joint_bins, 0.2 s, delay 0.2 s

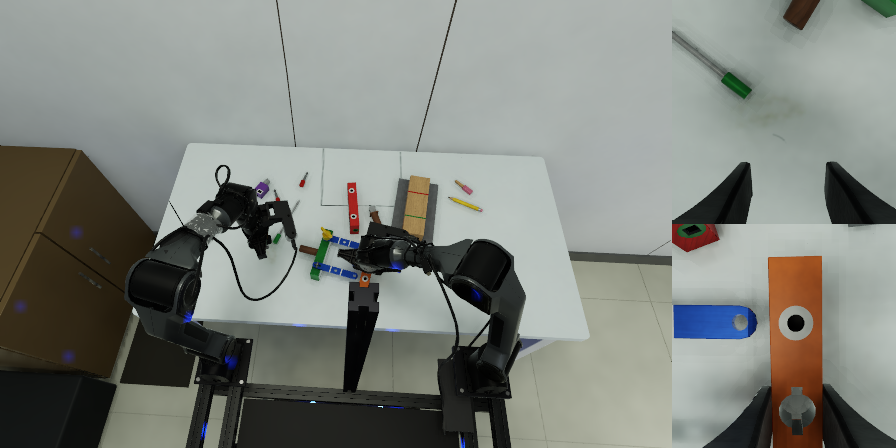R joints 57 109 -62 -27 42 90, 251 -42 46, 28 -4 -96, -23 -97 -3, 26. L joints -12 86 -56 -1 59 58, 274 235 132, 7 -3 -100, -95 -31 -5, 41. Camera -179 21 1016, 49 3 -87, 4 -100 -1

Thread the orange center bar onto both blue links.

128 128 128 128 128 128 0 132 132 126 121 127 109 107
